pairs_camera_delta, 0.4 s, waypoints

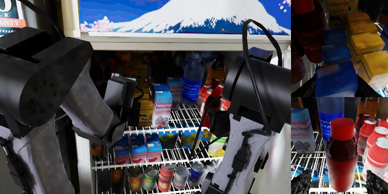R 219 44 750, -19 -36 91, 98 -2 20, 62. L -63 26 745, 3 -17 98, 99 12 -1, 39. Camera 529, 8 -83 -55

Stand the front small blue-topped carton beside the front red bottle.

R: position x=-73 y=+0 z=-58 rotation rx=-1.9 ry=-17.2 rz=-15.0 grip=-1 | L: position x=+30 y=+15 z=-51 rotation rx=-2.4 ry=+13.2 rz=+8.6 grip=-6
